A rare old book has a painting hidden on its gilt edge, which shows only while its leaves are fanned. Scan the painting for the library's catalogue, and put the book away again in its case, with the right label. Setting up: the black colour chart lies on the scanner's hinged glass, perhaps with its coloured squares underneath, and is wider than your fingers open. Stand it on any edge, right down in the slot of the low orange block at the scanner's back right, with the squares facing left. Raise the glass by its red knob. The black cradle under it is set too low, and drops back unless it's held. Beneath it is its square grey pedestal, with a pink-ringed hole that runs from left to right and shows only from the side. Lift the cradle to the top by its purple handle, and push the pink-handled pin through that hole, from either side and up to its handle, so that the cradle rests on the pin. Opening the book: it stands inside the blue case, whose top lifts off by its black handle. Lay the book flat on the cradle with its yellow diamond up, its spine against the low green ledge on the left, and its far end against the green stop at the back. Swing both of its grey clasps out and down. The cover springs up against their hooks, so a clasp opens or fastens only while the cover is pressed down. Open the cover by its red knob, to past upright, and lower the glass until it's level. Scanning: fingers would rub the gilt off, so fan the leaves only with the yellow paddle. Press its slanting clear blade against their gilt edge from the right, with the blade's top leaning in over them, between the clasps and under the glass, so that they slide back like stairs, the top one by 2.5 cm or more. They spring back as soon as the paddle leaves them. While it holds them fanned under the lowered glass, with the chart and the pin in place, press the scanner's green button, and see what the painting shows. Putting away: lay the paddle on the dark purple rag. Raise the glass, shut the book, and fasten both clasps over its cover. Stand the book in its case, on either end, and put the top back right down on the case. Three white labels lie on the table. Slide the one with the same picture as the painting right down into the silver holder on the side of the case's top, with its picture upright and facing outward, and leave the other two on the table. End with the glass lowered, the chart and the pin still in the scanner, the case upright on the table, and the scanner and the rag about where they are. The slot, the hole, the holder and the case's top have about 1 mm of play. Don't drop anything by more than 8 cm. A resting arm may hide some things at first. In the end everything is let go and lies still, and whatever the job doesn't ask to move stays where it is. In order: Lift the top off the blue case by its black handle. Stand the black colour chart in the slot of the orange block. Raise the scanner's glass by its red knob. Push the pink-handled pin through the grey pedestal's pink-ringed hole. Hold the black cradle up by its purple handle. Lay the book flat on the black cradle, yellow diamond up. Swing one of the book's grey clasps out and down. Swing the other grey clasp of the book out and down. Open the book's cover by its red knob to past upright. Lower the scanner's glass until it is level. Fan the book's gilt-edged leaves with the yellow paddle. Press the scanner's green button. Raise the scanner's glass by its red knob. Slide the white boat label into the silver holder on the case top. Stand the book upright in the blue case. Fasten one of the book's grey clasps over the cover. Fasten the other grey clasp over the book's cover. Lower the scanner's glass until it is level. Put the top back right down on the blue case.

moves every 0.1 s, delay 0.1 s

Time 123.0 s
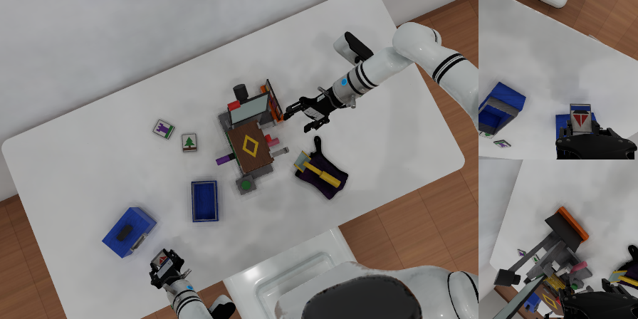C583 R540737300443576470580545461061e611651284 L454749218451577541434497425039e468677141

R502506498490513495500 L488482506513498514490
R501506497490513496500 L488482508513498513490
R501507497490514495500 L488482508513498514490
R500507498491514494500e502496501 L488481510513499514490
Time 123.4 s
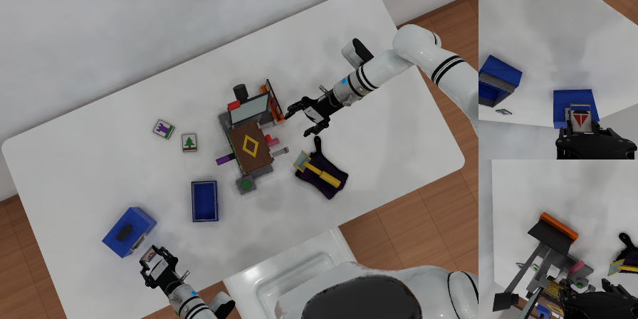C583 R540739300443576470574533441061e611652284 L450743221437559551436499423039e474678136

R499506497492513495500e502495501 L489482511511499513490
R497501501496508498500 L492488507507500509490e514505499
R498502500496508498500 L493496507505500506490e512505501
R499505499494511496500 L491502507505499506490
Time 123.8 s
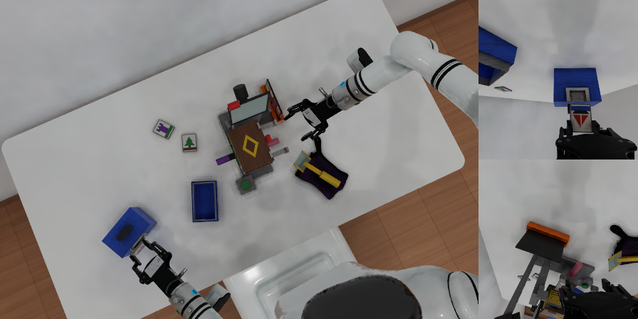C583 R539741298442576471565521427061e611651284 L445737225429541558437500422039e479681136

R499504499495509497500 L492502508505499505490
R497504499495509497500 L496499505502500503490
R497506499495511496500 L498498502
R497505498496509497500
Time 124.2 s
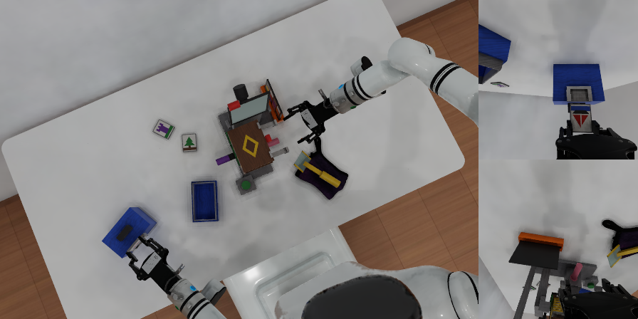C583 R538744298442577473553511416061e612651284 L443737227427534559437500422039e481683138

R498503499496508497500
R498504499495509496500
R496504499495510496500 Le506500498
R496502500498505498500 Le506500497
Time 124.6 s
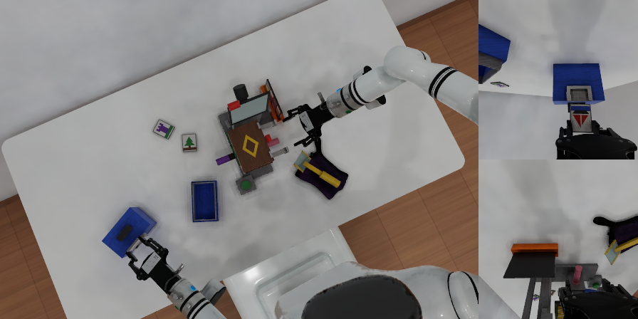C583 R537746296443579476539500408061e613650284 L442737227426534559437499422039e481683138

L502501499
hold
hold
hold
